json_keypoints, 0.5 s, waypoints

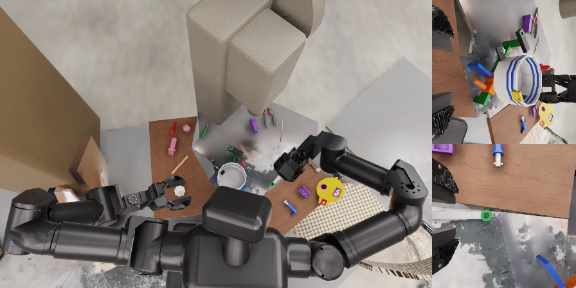R 328 -223 58, -18 18 -97, 66 75 1, 34. L 219 174 140, 35 -75 -56, -90 -43 0, 55. Camera 20 58 1302, 32 1 -95, 6 -100 1
{"right": {"points": [350.4, -243.9, 174.1, 310.7, -243.1, 57.8, 345.8, -202.7, 58.4]}, "left": {"points": [176.8, 263.5, 207.4, 185.2, 157.9, 139.8, 252.7, 189.8, 139.6]}}

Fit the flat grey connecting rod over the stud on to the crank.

{"right": {"points": [348.0, -241.5, 159.2, 308.8, -240.4, 42.8, 343.0, -201.0, 43.3]}, "left": {"points": [175.8, 264.7, 206.4, 184.3, 159.2, 138.6, 251.9, 191.6, 138.0]}}
